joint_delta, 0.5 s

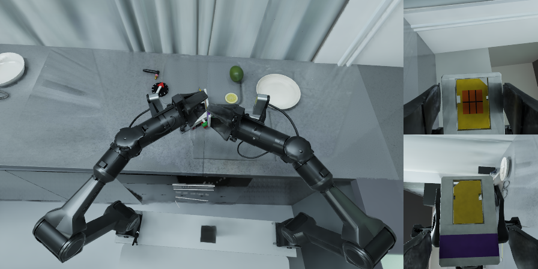R joints 41 66 -68 78 28 9, 218 16 352, 40 92 -1, 7 -4 -100, 70. L joints -29 60 -62 -88 24 0, 258 46 355, 59 -80 6, -10 0 100, 53. Camera -115 28 873, 47 2 -88, 6 -100 1

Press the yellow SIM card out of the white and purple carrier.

R500500502512499487443 L500500500500500502460
